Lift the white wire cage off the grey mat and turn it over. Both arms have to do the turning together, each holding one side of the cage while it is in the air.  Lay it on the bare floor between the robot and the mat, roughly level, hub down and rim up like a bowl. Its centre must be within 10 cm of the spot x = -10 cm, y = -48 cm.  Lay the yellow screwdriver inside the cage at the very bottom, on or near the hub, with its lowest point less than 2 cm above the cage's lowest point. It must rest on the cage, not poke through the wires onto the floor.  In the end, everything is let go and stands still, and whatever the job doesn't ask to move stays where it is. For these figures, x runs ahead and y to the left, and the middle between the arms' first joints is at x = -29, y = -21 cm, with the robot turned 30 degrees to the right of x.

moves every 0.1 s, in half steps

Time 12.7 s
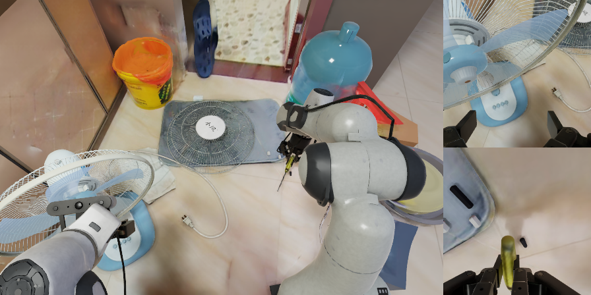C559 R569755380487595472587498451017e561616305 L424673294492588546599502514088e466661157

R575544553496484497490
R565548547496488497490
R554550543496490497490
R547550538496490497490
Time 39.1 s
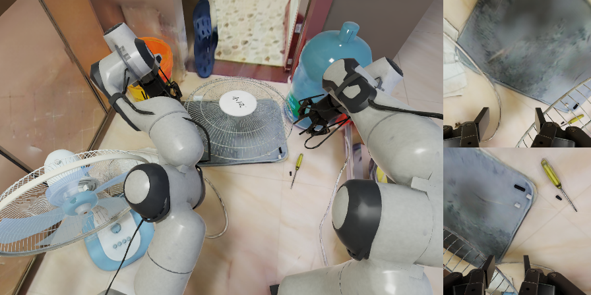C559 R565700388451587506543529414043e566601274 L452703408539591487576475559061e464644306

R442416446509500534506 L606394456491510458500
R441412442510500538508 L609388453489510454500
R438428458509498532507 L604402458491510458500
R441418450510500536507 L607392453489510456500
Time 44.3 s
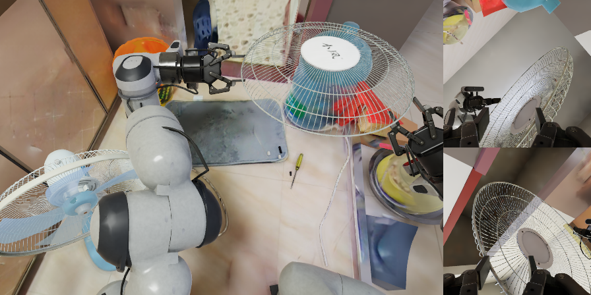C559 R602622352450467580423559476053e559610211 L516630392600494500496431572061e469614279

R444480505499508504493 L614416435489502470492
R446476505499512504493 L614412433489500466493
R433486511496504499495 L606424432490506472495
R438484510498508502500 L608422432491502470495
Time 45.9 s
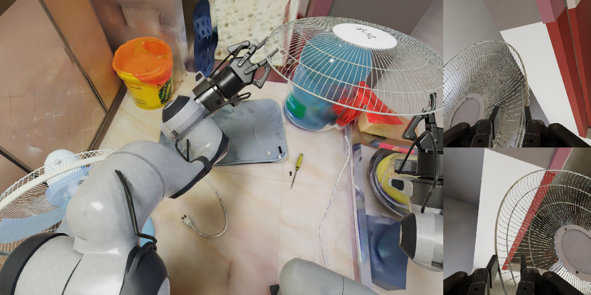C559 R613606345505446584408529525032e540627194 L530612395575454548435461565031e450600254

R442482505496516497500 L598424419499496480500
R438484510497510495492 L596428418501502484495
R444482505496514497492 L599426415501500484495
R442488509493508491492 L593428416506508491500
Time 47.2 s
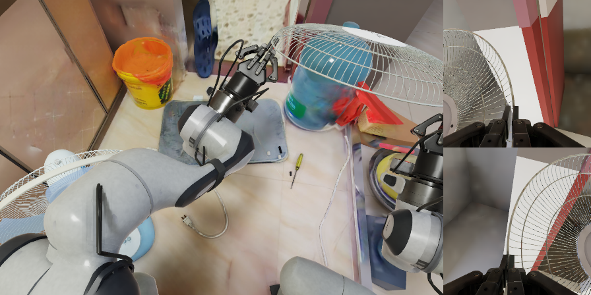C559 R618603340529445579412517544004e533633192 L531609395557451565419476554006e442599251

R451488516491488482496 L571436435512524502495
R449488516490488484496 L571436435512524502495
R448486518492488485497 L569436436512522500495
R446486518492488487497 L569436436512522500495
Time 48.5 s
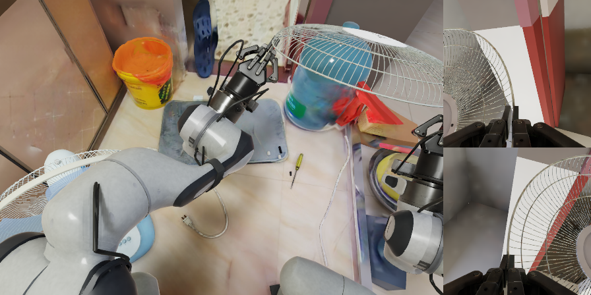C559 R618604340528446579412519544004e533632192 L531609394558450565419477554006e441600252

R457522566473476492497 L570476471496524513495
R462534583466470495497 L572490483491524517495
R469542602462468498497 L570500495485524520495
R477546614457466501496 L570508505480524521495
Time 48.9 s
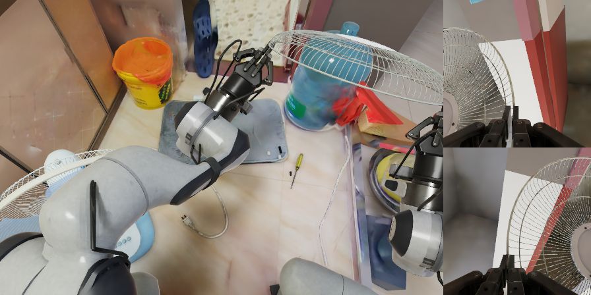C559 R617611345522455587408521534004e538630192 L529615398561460568421476557006e441600252

R482540611459470501496 L574504504481522519495
R484544611457470503496 L571510510476520520494
R486550609455470505496e594422558 L569518513472520520494
R485540595461474502496e581436550 L570508507477520517494
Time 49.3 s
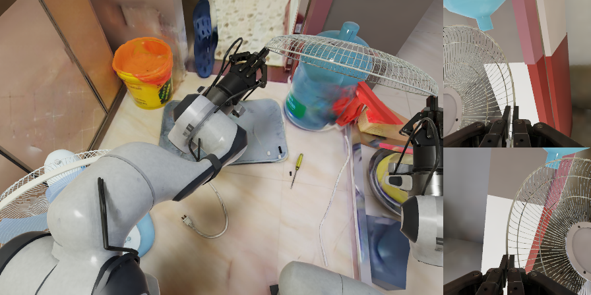C559 R618618354515470594404520522004e546623196 L528623402565474571424478561006e444600253

R481542594459474503496 L561512510475518516494
R479548594457474505496 L553520513471514518494
R479536580463480502496 L554506505475514514494
R472538583461480504496 L547510508474512512494
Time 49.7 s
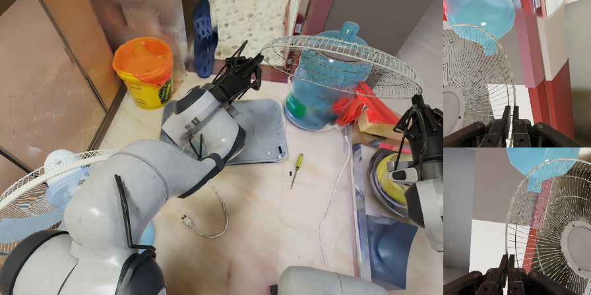C559 R618628363506488599402516508004e557617201 L525634407567492574426483565006e450600254

R468544584459480505495 L539516510469510513494
R470534574463484502495 L544504505474510510494
R463538577463484504495 L533508509472508510494
R459544580461484504495 L526512512470506509494
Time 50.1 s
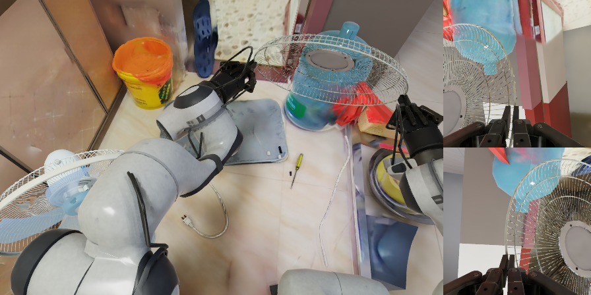C559 R615636370499505600401511499005e563613206 L521642409566508575426489566006e454600254

R460534571467486503495 L531504509477508506494
R454538574465488502495 L522506512475504506494
R449542575465488504495 L516512515472504508494
R451534567467490503495 L520504513475504506494e554510505
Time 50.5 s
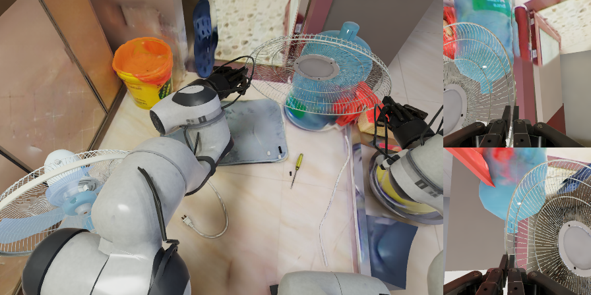C559 R610645376493520598400504492005e566609212 L514651411563523574425495566006e458601255

R444536568467490503495 L510506516473502506494e556512505
R440540569465490502495 L505510517472500508494
R447534562467492501495 L512508514475500506494
R442538559467492501495 L506514513473500506494
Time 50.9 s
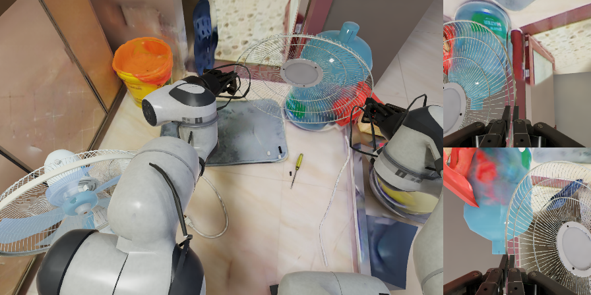C559 R603653381488534593401497488005e565605219 L506658413558536573422500562006e463602256

R440544559465492500495 L500520512468500507494
R445538552470494499495 L507516509473502506494
R439542549465494500495 L499522506468500507494
R436546544463492502495 L495526503466500509494
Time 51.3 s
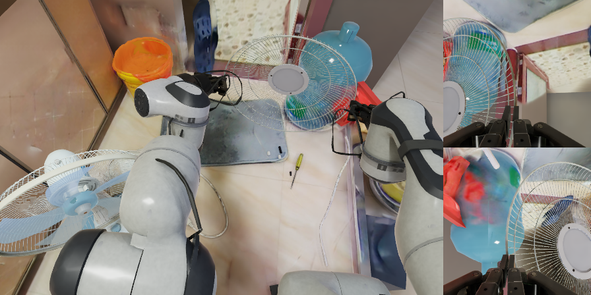C559 R596661385484548587401492487004e563602226 L497665414554549569419505559006e466603257

R445536540467494503495 L504520503470500507494
R442540533465494504496 L498524498468500509494
R439546529463494504496 L495530493464498510494
R449536526467494503496 L505520495468500509494
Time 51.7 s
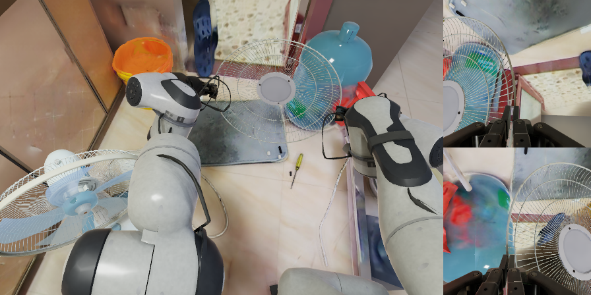C559 R588669386481561577402485487004e558601231 L489672412549562562417510556006e469604258

R447538516465494504496 L500522488466498511494
R444542507459494505496 L497526481462498512494
R456530507467496505496 L510516485468500509494e544522517
R454534497463496504496 L508520477464500512494e546524518
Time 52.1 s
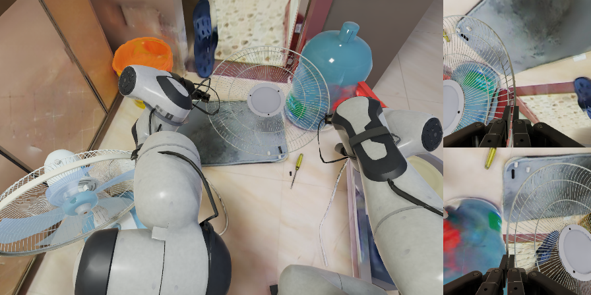C559 R581677383476571566403479488004e555600234 L482679408545573552416514552006e472606260

R452540484459496505496 L505526466459498516494
R461530490465496504496 L515518472466500513494
R461530479463496506496 L516520464463500514494
R462532470459496505496 L515526456459500514494
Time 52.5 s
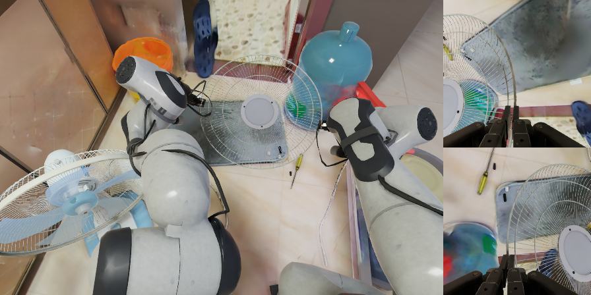C559 R577684377472580553404472491004e553600235 L477684402540583540414518549006e476608261

R466526474463498504496 L519522458464500512494
R467526466461498506496 L520524453461500514494
R468530458459498505496 L519526446461500516494
R472526459463498506496 L522522449463500514494
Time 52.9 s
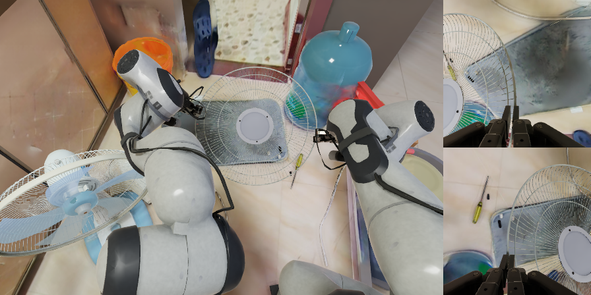C559 R573690368467587538406466497004e552600236 L474690394535590525413521545006e478609263

R475528453461500506496 L525524443461502516494
R476530447461500506496 L526528439461502516494
R476530447461500506496 L526528439461502516494
R479532444461500506496 L528532438461502516494e536526518
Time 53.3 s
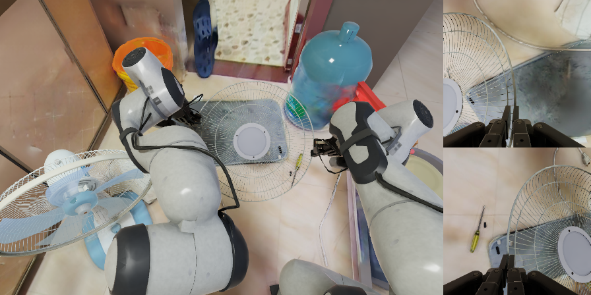C559 R571695358462590522408461503004e551600236 L472695384529595509412523542006e480611264

R482534438461502506496 L531534434461504516494e536528518
R484536437461502506496 L533534434461504518494
R485538431463502506496e485496530 L535538433463506518494
R487540429463502506496e483496532 L536538431463506518494
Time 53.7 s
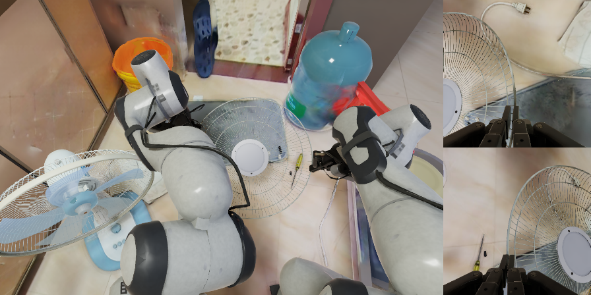C559 R570702346458590508410457511004e551600238 L471701374524597493412524540006e484613265

R490540427463504506496 L538540431463506518494
R492542426463504504496 L540544429463506518494
R494544426463504504496 L540548429463506516494
R493544428465504504496 L540548429465506517494
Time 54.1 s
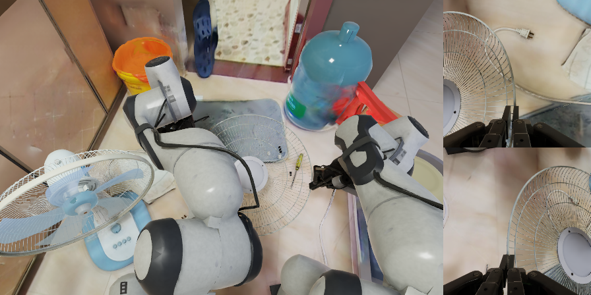C559 R569709333454588495413455520004e549600239 L471707364516596479411524539006e488616266

R495546428465504506496 L540552429465506517494
R497546429465504506496e499494544 L540554427465506517494
R499544431466504507496e500494549 L540554429467506515494
R499548433466504507496 L538558429467506515494
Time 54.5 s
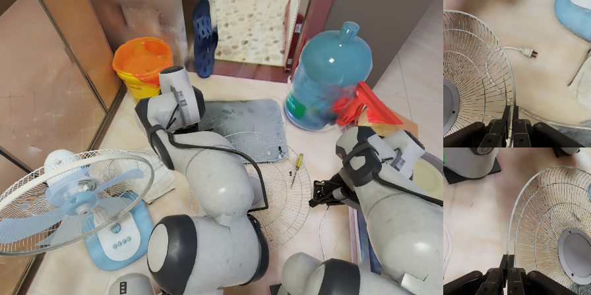C559 R569716321450585484415455528004e549599242 L472715355509594466411523539006e492620268

R499550433469504505496 L536562429467508515494e539538512
R497546443473502506496 L535556435469506513494e535536512
R495548446473502506496 L530556440471508514494
R495546455475502504496 L529556446474508512494
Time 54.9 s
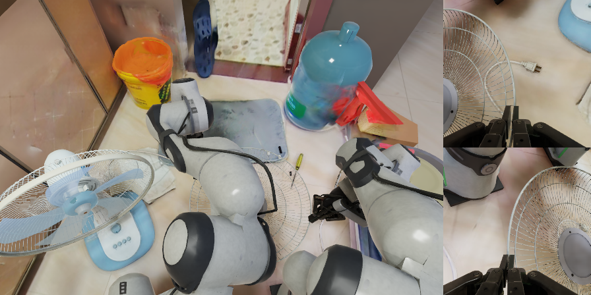C559 R569724310446581476418456535004e550599246 L473723348503590456410522538006e496624269

R496544463477502502496e518494554 L528552450476508508494
R498536475482502501496e514496551 L527540458479508507494
R498532486484502499496 L526534464481508505494
R497528493488500500496 L523528469483506503494
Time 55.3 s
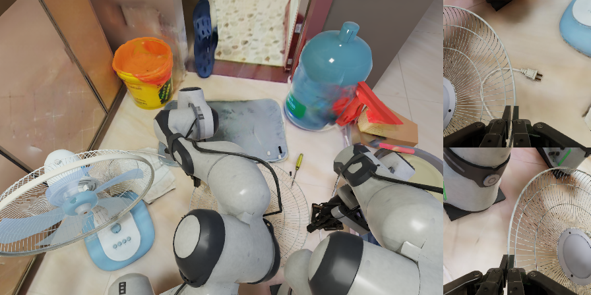C559 R568729304444578471419457540004e551598250 L473730344499587451410521538006e499628271

R498528498490500498496 L523526473486506502494
R498526500490500498496 L523522473486506502494
R498524502492500499496 L522522475486506500494
R500524502492500499496 L524522476488508500494
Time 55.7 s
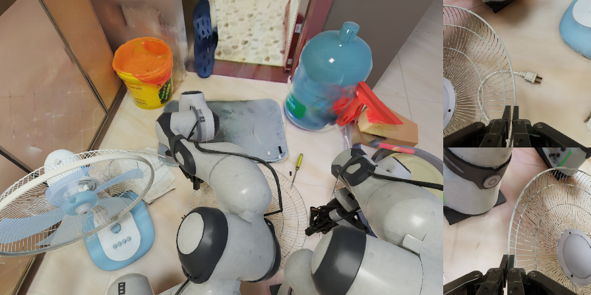C559 R567732302443576469419457541004e552598252 L472733342498586449410521538006e500630272

R500522502492500499496 L524522476488508500494e511516508
R502522502492500499496e512500538 L524522478488508500494e511518506
R503518507492500497496e508500536 L526516480488506500494
R504514511494500497496 L527512482490506498494
